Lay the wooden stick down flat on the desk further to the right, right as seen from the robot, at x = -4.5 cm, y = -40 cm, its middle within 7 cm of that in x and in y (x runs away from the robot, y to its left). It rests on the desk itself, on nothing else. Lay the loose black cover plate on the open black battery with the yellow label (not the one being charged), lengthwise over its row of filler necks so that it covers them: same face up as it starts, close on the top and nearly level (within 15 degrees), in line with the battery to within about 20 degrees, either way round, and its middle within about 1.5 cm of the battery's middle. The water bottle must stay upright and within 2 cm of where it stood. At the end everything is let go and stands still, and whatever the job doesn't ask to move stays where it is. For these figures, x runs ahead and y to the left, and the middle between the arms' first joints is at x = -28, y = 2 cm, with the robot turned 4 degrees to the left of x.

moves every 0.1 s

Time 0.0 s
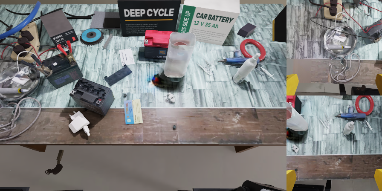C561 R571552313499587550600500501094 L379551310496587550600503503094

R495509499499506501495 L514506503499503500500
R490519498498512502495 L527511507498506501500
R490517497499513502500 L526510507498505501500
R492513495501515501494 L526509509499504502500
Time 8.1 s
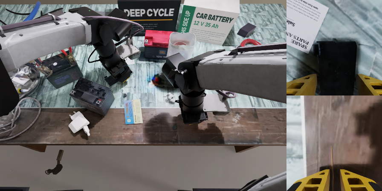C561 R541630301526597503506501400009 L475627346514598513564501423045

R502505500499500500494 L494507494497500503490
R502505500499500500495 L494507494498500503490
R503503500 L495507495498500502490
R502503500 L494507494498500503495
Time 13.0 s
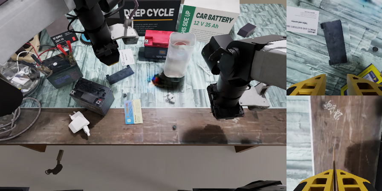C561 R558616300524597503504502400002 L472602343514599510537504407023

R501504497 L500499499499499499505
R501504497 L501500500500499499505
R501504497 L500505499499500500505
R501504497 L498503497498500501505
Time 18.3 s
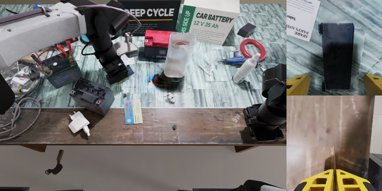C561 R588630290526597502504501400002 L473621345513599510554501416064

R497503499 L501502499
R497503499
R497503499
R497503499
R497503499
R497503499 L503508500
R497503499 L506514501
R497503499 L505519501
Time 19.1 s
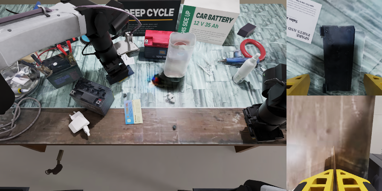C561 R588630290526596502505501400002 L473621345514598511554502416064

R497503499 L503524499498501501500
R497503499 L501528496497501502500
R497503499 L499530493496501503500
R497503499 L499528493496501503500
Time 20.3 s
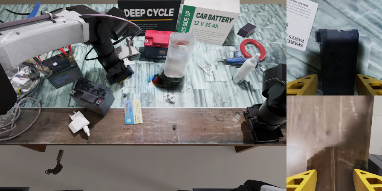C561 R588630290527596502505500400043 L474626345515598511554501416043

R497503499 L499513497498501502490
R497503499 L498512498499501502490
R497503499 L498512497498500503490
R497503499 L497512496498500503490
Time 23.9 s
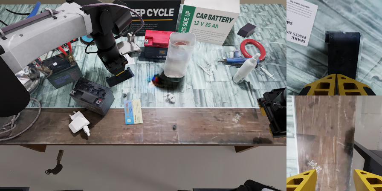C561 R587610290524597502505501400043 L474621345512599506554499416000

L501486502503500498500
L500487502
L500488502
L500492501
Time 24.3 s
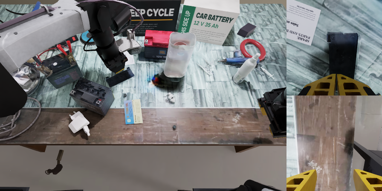C561 R587609290524597502505501400043 L475618346513599508554500416000

L499498500
L499502500
L499504499
L499504499
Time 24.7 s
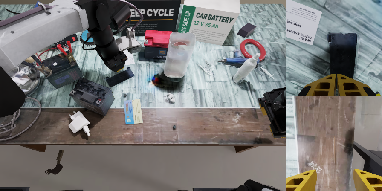C561 R587609290525597502505501400043 L475617346514599509554500416000

L499504499
hold
hold
hold
L500503499500501500517
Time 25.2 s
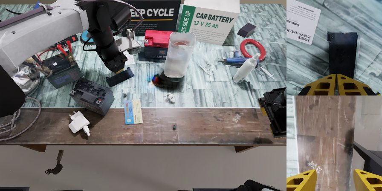C561 R587609290525597502505501400043 L474618345514599509554500416003

L500506498500501500517
L500507496500501501528
L501506495500502500518
L502505495500502500526
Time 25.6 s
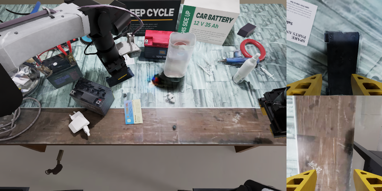C561 R587609290525597502505501400043 L474622345513599508553500415039

L502505495500502500518
L502505496501502500525
L502506495501503500517
L501507496500502500508
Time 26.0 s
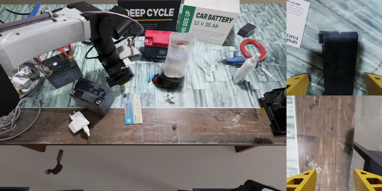C561 R587609290525597502505501400043 L475624343513599508552500415068

L501507496
L501507498
L500507498
L501506498
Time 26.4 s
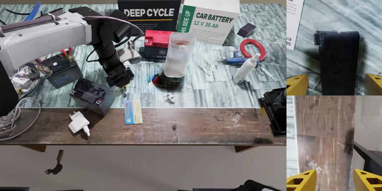C561 R587609290525597502505501400043 L474627343514599508552500415068

L500506498
L500508497
L500510497
L500510497
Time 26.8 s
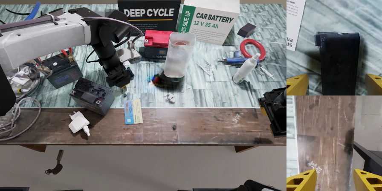C561 R587609290525597502505501400043 L475627343514598510552501415068

L499510496
L499510496
L499510496
L499510496
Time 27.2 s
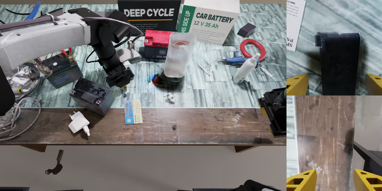C561 R587609290525597502505501400043 L475627343515598510552501415068

L499510496
L499510496
L499509496
L499509496
L499509497
L499509497
L499508497
L499508497
L499508497
L499508497
L499508497
L499508497
L499508497
L499508497
L499508497
L499508497
L499508497498500501495
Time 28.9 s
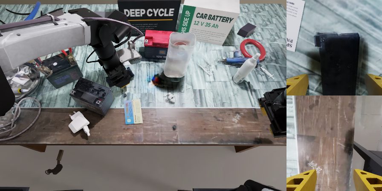C561 R587609290525597502505501400043 L475627343514598510551501414067

L499509497498500501495
L498509497498500501495
L498509497498500501495
L498510496498500501495
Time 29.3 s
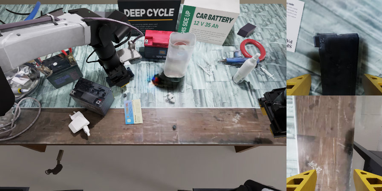C561 R587609290525597502505501400043 L475627343515598510551501414060

L498510496498500501495
L497510496498500502495
L497510496498500502495
L497510496498500502495
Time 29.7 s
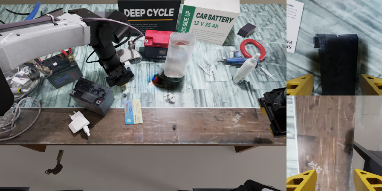C561 R587609290525597502505501400043 L475627343515598511551501414054

L497510496498499502495
L497510496498499502495
L497510496498499502495
L496510496498499502495
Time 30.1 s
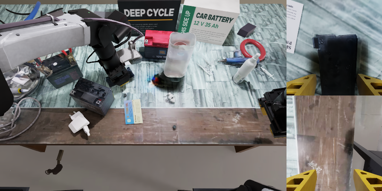C561 R587609290525597502505501400043 L475627343516598511551501414047

L496510496498499502495
L496510496498499503495
L496510497498499503495
L496510497498499503495
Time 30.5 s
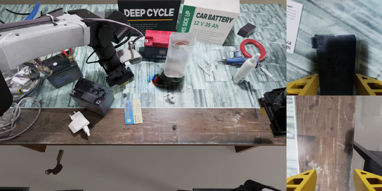C561 R587609290525597502505501400043 L475627343516598511550501414042

L496509497498499503495
L496509497498499503495
L496509497498499503508
L496509498498499503500
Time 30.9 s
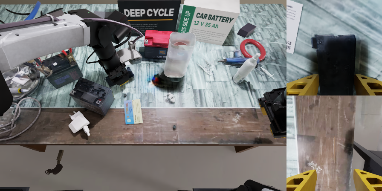C561 R587609290525597502505501400043 L475627343516598511550501414042

L496509498498499502500
L497509498
L496509497498499503500
L496510497498499503500
L496509497498499503500
L496509497498499503500
L496509497498499503500
L496509498498499502500
L496509498498499502500
L496509497498499503500
L496510497498499503500
L496510497498499503500
L496506497498499503500
L497503498498499503500
L498497499
L499491500
L500479501499500501500
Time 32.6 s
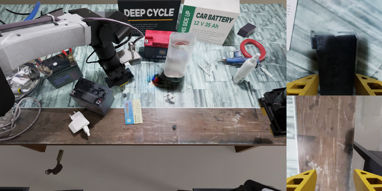C561 R587609290525597502505501400043 L475627342513599508550500414042

L502468505
L503453507503508498500
L505439510506516495500
L506429511508523492500
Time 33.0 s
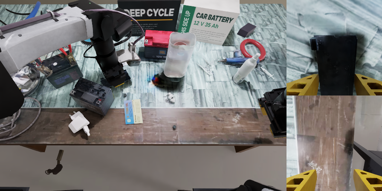C561 R587609290525597502505501400043 L473621338508600499542496410042

L504426510509526491500
L499435504509527491500
L494444498508527491500
L487450490507527492500
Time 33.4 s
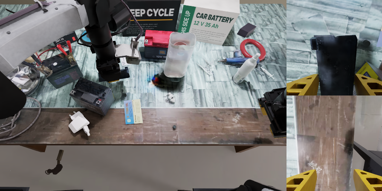C561 R587609290525597502505501400043 L472614334508599494516492402042

L482444485508527491500
L479441483510527489500
L475445478509527489500
L472455472506526491500
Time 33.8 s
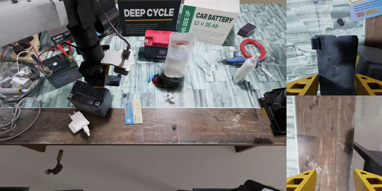C561 R587609290525597502505501400043 L468609327511599493491494401042

L475462475506524492500
L481467482505518493500
L486473486504514493500
L488476489504512493500
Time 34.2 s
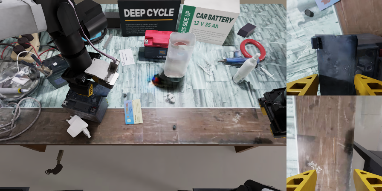C561 R587609290525597502505501400043 L461607317511599489468493406042

L491476494505509493500
L494480501506505493500
L496484504506502494500
L496487505505500495500
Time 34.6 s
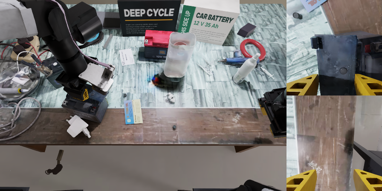C561 R587609290525597502505501400043 L459607314513599489461495408042

L496490505504500496500
L496492505504499496500
L496493505503499497500
L496495505503499498500
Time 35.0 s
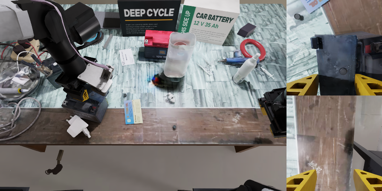C561 R587609290525597502505501400043 L460607314514599491460497408042

L496497506502499498500
L496497506
L496496506
L496496506
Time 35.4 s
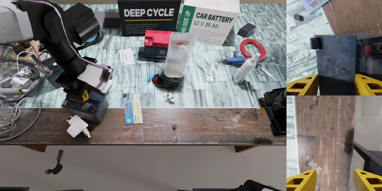C561 R587609290525597502505501400043 L460607314515598491460497408042

L496496506
L496495506
L496495506
L496495506
L496495506
L496495506
L496495506
L496495506
L496495506
L496495506
L496492506
L496489506
L496483506
L497477507503498499500
L495468504503497499500
L495459505505495497500
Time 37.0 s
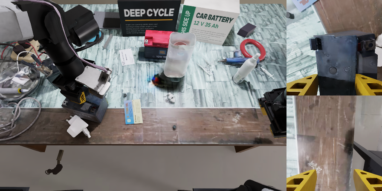C561 R587609290525597502505501400043 L457607311512598486460491409042

L495460506507494496500
L497462508510492494500
L496462506510492494500
L494463504510492494500
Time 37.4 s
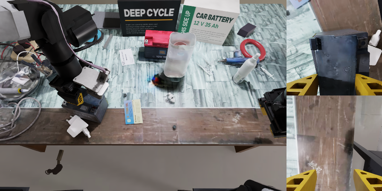C561 R587609290525597502505501400043 L456606310511598486464491407042

L493464502509492494500
L493466501509492494500
L495467503509493494500
L497466506510493494500
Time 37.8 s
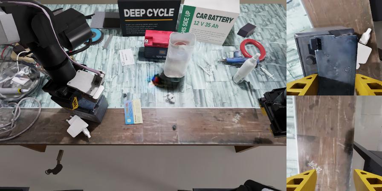C561 R587609290525597502505501400043 L453605306510598485468489406042

L500467510510495493500
L501467511510496493500
L501468512510496493500
L501468512510496493500
L501468512510496493500
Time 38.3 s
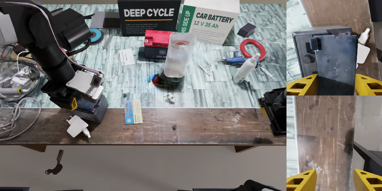C561 R587609290525597502505501400043 L453605306511598485469489406042

L502468512510496493500
L501470511510497494500
L501477510508498495500
L502485508505499497500
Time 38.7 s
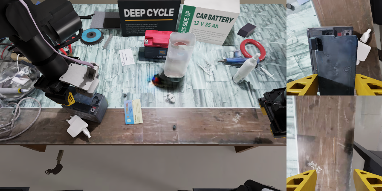C561 R587609290525597502505501400043 L453598308516598492471497404042

L502492506503499499500
L501497503
hold
hold
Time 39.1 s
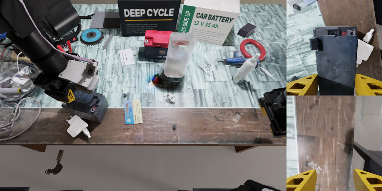C561 R587609290525597502505501400043 L453597309516598494472499404042

hold
hold
L501507501
L502513501
L501515499
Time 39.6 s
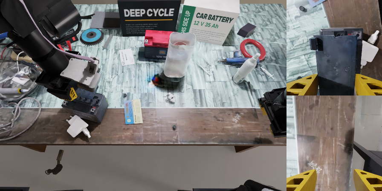C561 R587609290525597502505501400043 L455597311518598498472503404042

L497519494497501502500
L496522492496501503500
L496522492496501503500
L496522492496500503500
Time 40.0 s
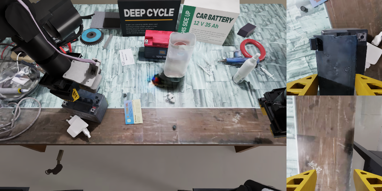C561 R587609290525597502505501400043 L455599311519598498472504404042

L495523491495500503500
L495521491495501503500
L495520491495501503500
L496520492496501503500
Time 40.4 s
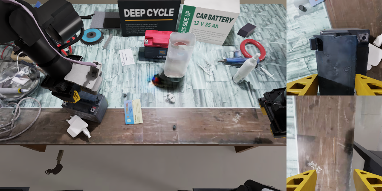C561 R587609290525597502505501400043 L455601311519598499472504404042

L495519491495501503500
L495518491495501503500
L495517491495501503540
L496517491495501503540
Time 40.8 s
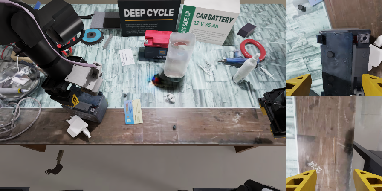C561 R587609290525597502505501400043 L455602311519598498472504404071

L496516491495501503533
L496516491495501503514
L497514493496501503507
L498510495497501502500
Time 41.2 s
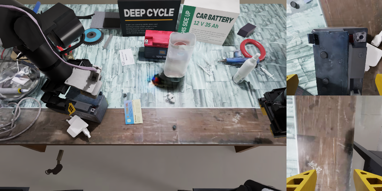C561 R587609290525597502505501400043 L454604310517598496472501404093

L500508497
L500505498
L501502499
hold
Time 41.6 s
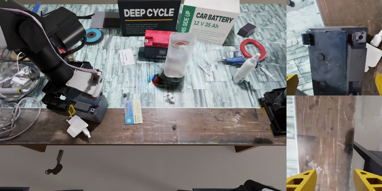C561 R587609290525597502505501400043 L453606309516599494472499404093

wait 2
L500510499
L500521498
L498527496
L498528496
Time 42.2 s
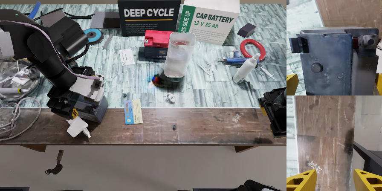C561 R587609290525597502505501400043 L453613309517598495472500404093

L498517497499499500492
L499508498499499500492
L500501499500500500484
L501499500500500499484
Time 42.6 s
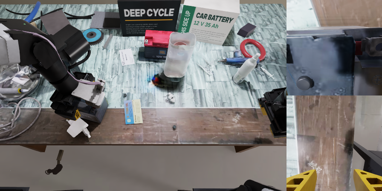C561 R587609290525597502505501400043 L453616309516599495472499404076

L501499500500499500484
L501499500500500500484
L501499501500499500484
L501499501500500500492
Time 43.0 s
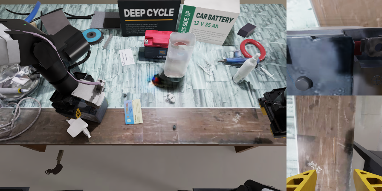C561 R587609290525597502505501400043 L453616309516599494472499404071

L501499501500500500492
L502496503500500500492
L503494505500501499490
L506494509500503499490
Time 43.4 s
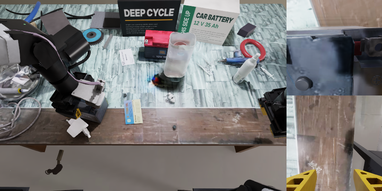C561 R587609290525597502505501400043 L453616309516599494471499404071

L510493514501505499490
L512493517501506499490
L512494517502506498490
L512494517502505497490
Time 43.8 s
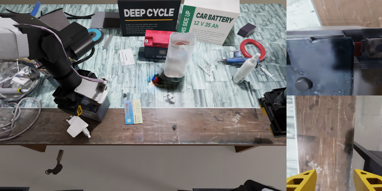C561 R587609290525597502505501400043 L454616311514599491467496406071

L512495516502505497490
L511496516502504497490
L510496514502503497490
L509498513502502497490
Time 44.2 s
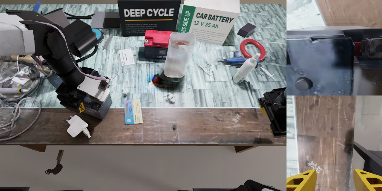C561 R587609290525597502505501400043 L456616313514599491463497407071

L508499512502502498490
L508499511502501498490
L507499510
L506499509
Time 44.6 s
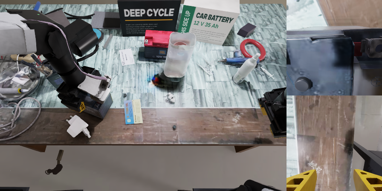C561 R587609290525597502505501400043 L456616313514599491462497408071

L506499509
L506499509
L505499508
L504499506
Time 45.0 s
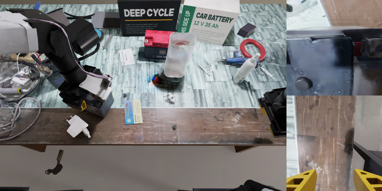C561 R587609290525597502505501400043 L457616315514599492461498408071

L503499504
L502499503
L501499502
L501499502
L501499502
